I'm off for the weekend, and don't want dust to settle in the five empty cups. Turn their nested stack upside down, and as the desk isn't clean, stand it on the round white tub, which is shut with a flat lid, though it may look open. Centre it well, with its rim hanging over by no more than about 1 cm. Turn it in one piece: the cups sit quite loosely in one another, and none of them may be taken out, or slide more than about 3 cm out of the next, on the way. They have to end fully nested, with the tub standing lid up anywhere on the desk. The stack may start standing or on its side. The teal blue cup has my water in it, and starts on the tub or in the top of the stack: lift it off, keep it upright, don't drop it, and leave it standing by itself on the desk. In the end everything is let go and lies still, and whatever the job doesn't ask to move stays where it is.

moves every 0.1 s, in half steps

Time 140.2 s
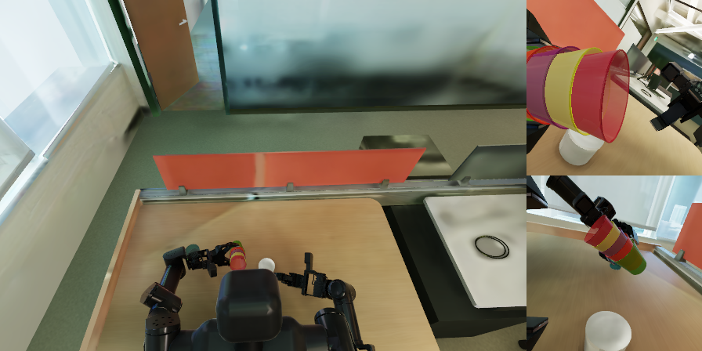C550 R511804354410534527538591513108e579770267 L473810386594524526495582443076e411756315

R467492520483490527500 L522480501521526519490
R467492518483490529500e513496561 L524480501521524517490e493476524
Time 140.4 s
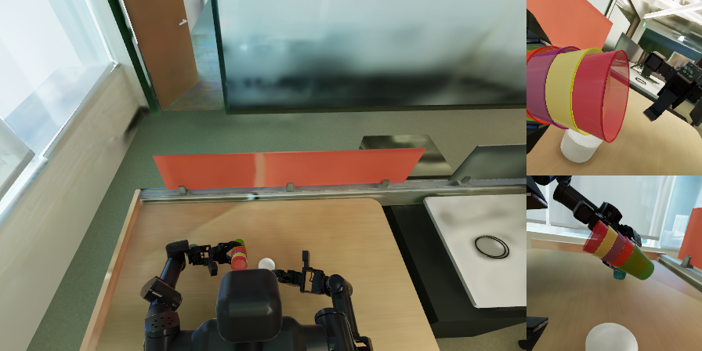C550 R508803355407528523531595510108e578770272 L475809386594528520486584448076e411754318

R467492518483490529500e517492563 L524484497523524517490
R469500513483490525500 L524488497523526519490
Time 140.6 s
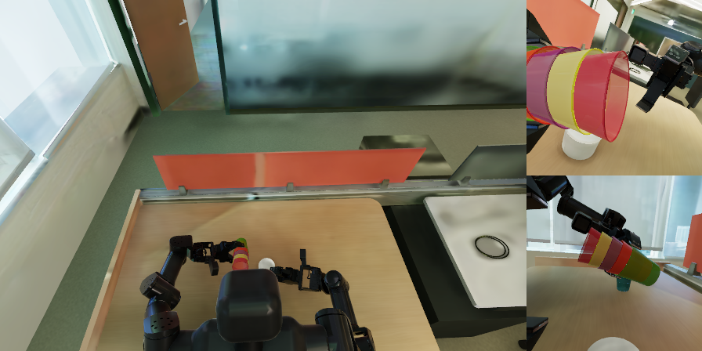C550 R504802357403517517518598503108e579770279 L478807386593534513474588459076e410751320

R467494516483490525500 L524482499523526517490
R467492518483490527500 L526480499523526517490
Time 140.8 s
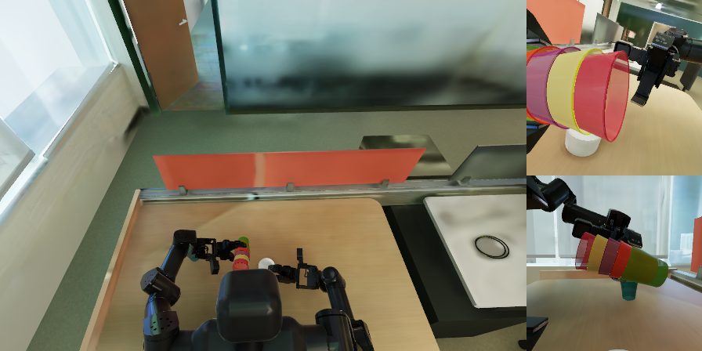C550 R502802358402511514511599499108e578770284 L479806385592538509467588467076e410749322

R465490520485490527500e491490570 L528480497523526517490
R463494518483490527500e489486573 L528480497521526517490
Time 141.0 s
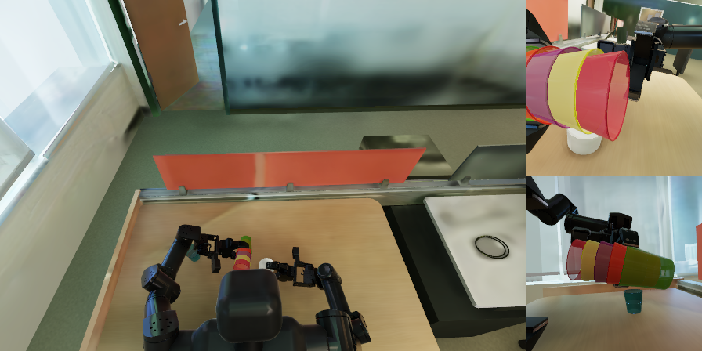C550 R497800360400498509497600492108e576769292 L482804385589545502456588480076e410747325

R466498510489492517500 L518486499512514509490
R468500507494494506500 L510492502
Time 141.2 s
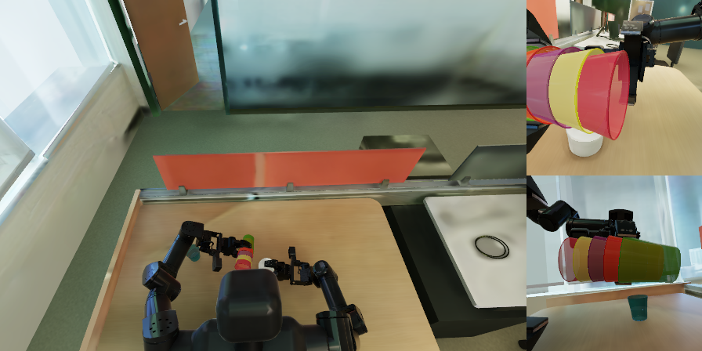C550 R494800361400493507493599488108e575768297 L484803385588547500453587485076e411746326

R474496503496496504500
R480496503498498504500 Le492490504
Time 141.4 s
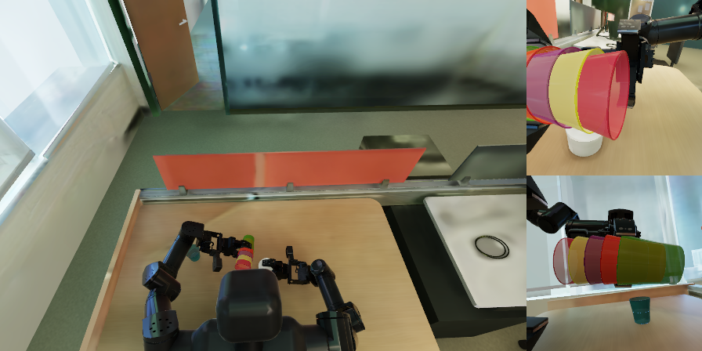C550 R492800362401492506491599487108e573768298 L484802385589547500454588485076e410746326

R484498503e505494514 Le492488504
R484498503498500504500e507492514 L496508498
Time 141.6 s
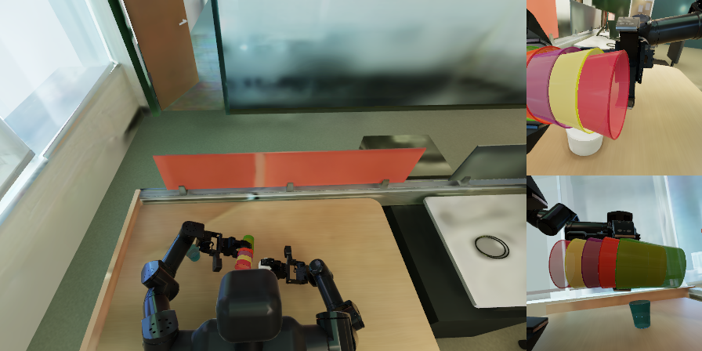C550 R490799362401490506489599487108e573768299 L484803385588548500453587485076e409745326

R488502499
R488502501498498502500
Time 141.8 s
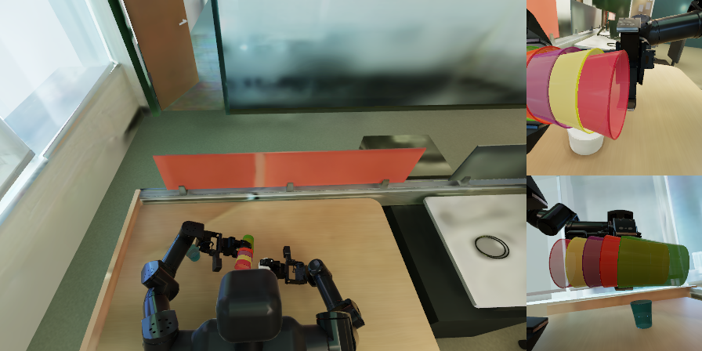C550 R489799362401490506489598486108e573767300 L484803385588547500453587485076e409745326

R486498503
R490498502
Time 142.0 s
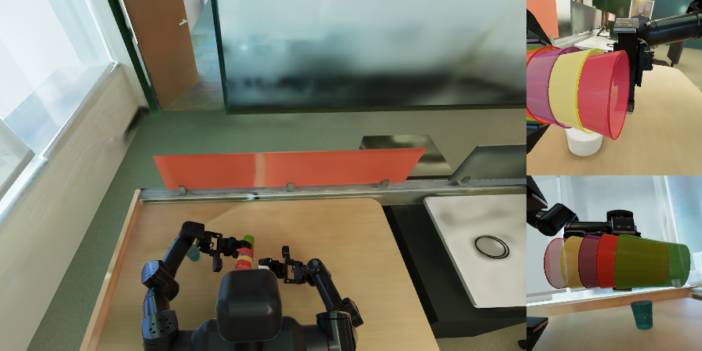C550 R488799362401489506489598486108e573767301 L484803385588547500453587485076e409745326

R496498500
hold
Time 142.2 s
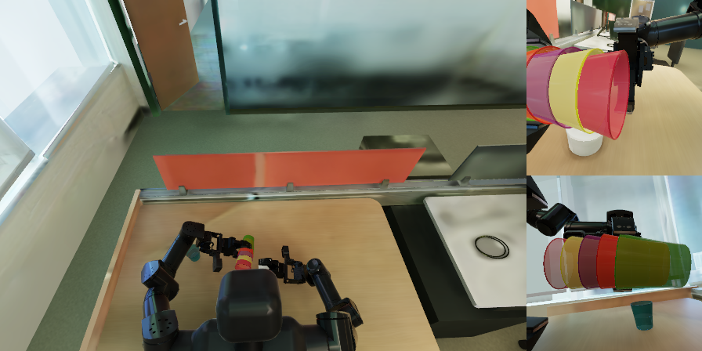C550 R488799362401489506489598486108e573767301 L484803385588547500453587485076e409745326

Re506496508
Re506496508
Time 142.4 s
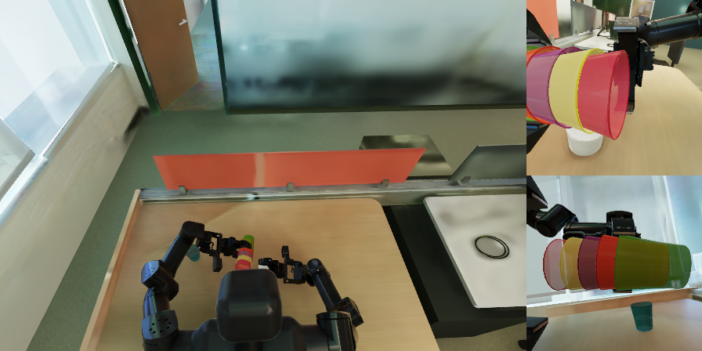C550 R488799362401489506488598485108e573767301 L484803385588547500453587485076e409745326

hold
hold
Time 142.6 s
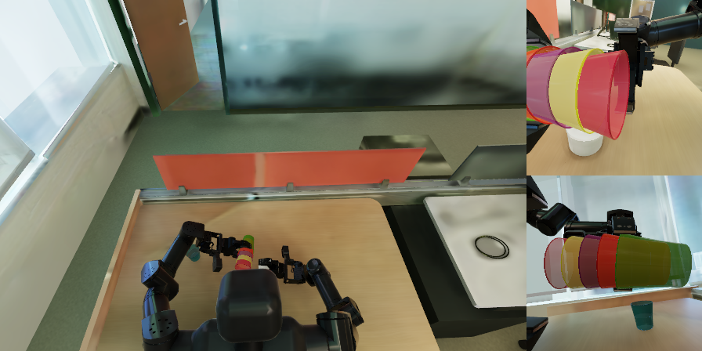C550 R488799362401489505489598486108e573767301 L484803385588547500453587485076e409745326

hold
hold
hold
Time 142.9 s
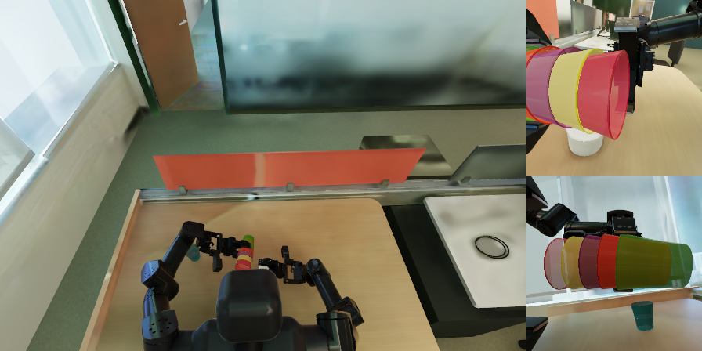C550 R488799362401489505488598485108e573767301 L484803385588547500453587485076e409745326

hold
hold
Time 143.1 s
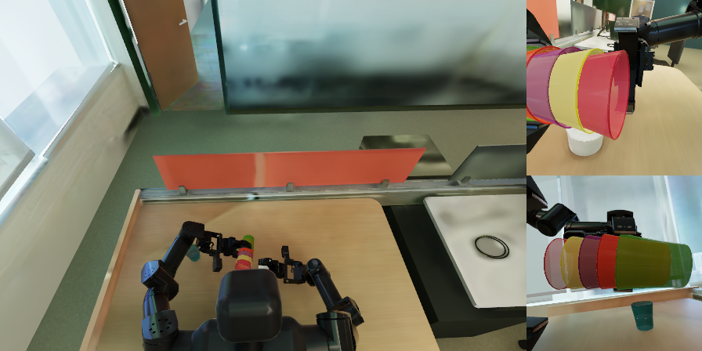C550 R488799362401489505488598485108e573767301 L484803385588547500453587485076e409745326

R492500494502500502500
R481498487504502502500
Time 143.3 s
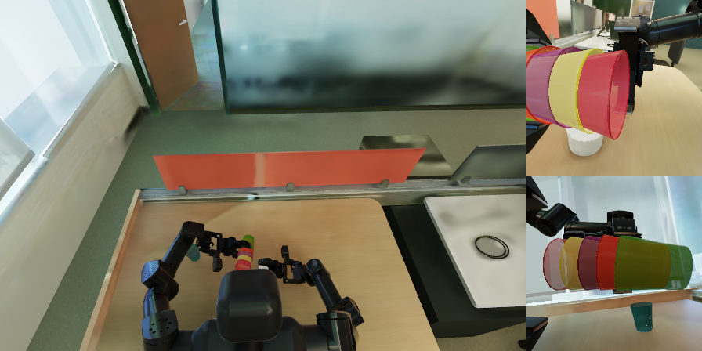C550 R487799362401489506488598486108e573767301 L484803385588547500453587485076e409745326

R463498486
R458496492
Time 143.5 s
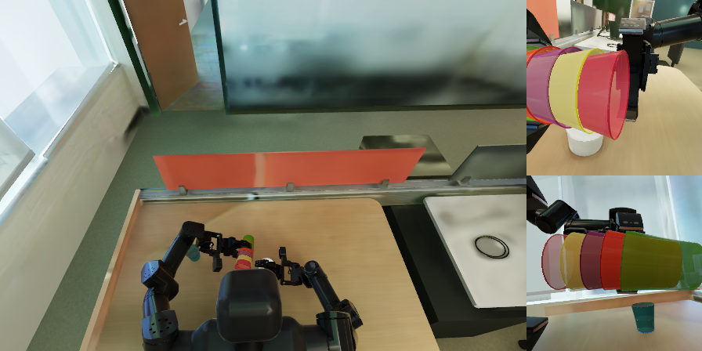C550 R483799361401489506488599487108e572768299 L484803385588547500453587485076e409745326

R464492498502500502500
R470494499
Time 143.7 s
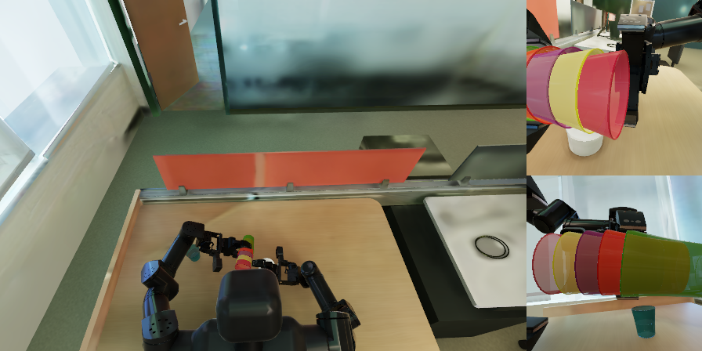C550 R480798361401488506488599488108e570769299 L484803385588547500453587485076e409745326

R474498499
R476498499
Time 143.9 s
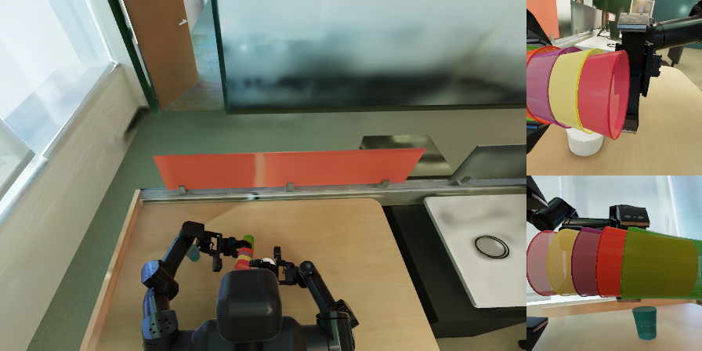C550 R477798361401488506488599489108e568769299 L484803385588547500453587485076e409745326

R482498501
R490498500
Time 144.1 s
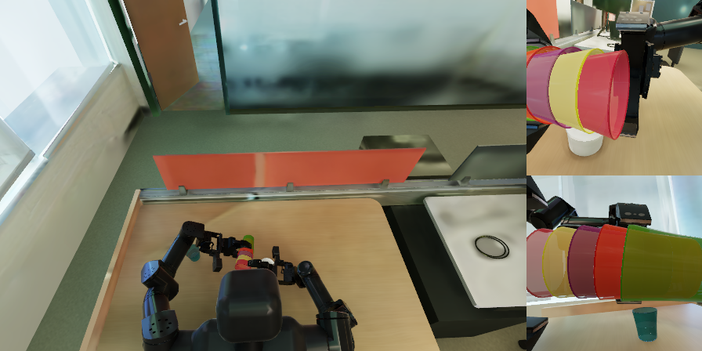C550 R476798361401488506488599489108e568770299 L484803385588547500453587485076e409745326

R490500500e506496506
R488500501e506496508
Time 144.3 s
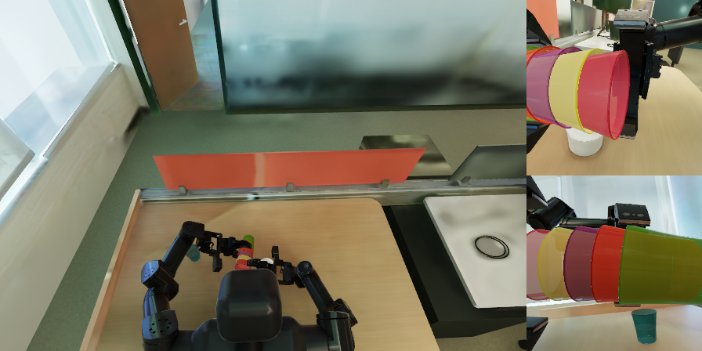C550 R474797361401488506487598489108e568769300 L484803385588547500453587485076e409745326

R488502497
R488500499
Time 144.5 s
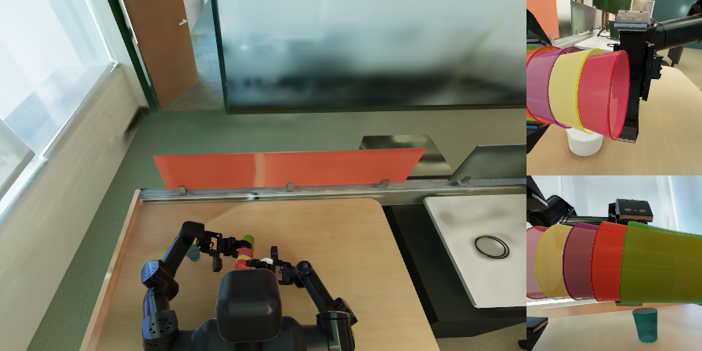C550 R473798361401488506488599488108e568769300 L484803385588547500453587485076e409745326

R490498500
R494498500500500500460
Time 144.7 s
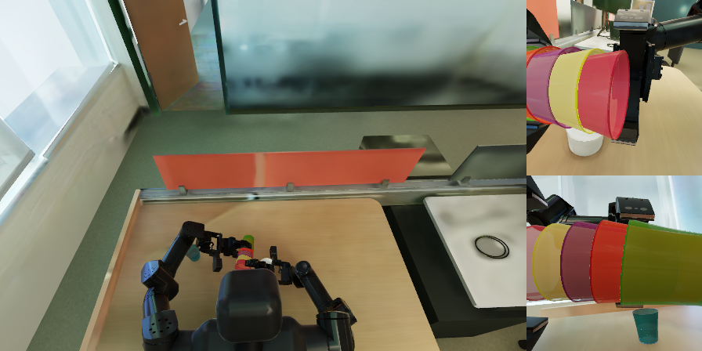C550 R473797361401488506488599488104e568769300 L484803385588547500453587485076e409745326

R498500500500500500460
R498500500500500500464
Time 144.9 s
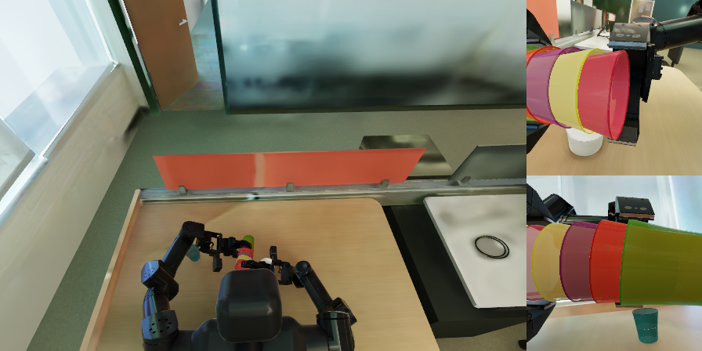C550 R473797361401489506488599489078e568769300 L484803385588547500453587485076e409745326

R498500500500500500483
R498500500500500500487
